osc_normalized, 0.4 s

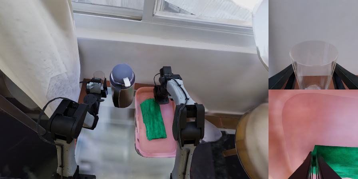R 441 -143 21, 6 16 -99, -98 -19 -9, 9. L 490 181 104, 100 -1 -3, -1 -100 0, 61. Camera 1 -1 922, 48 -1 -88, 7 -100 5

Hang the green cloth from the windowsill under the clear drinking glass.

[-0.039, 0.001, 0.225, -0.045, -0.093, 0.037, 0.95, -0.154, -0.003, 0.170, 0.000, 0.000, -0.002, -0.12]
